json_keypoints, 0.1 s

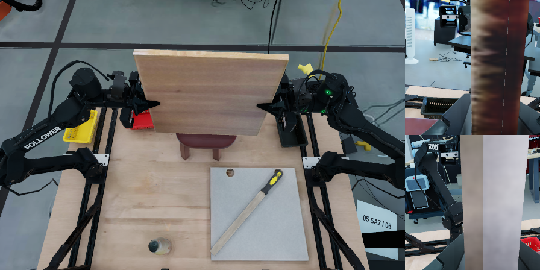R 114 -154 400, 2 100 -3, 99 -2 -11, 18. L 119 159 396, -1 -100 -3, -99 0 11, 18. Camera -274 12 1025, 41 1 -91, 2 -100 0
{"right": {"points": [112.2, -274.0, 403.3, 95.2, -153.7, 402.2, 133.0, -154.4, 398.1]}, "left": {"points": [120.0, 279.1, 399.8, 100.1, 159.2, 398.6, 138.0, 159.0, 394.2]}}

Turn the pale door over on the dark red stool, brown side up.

{"right": {"points": [112.7, -274.0, 400.4, 103.8, -153.9, 400.5, 123.0, -154.2, 395.1]}, "left": {"points": [120.6, 279.2, 398.2, 110.3, 159.2, 398.3, 129.5, 159.2, 392.8]}}
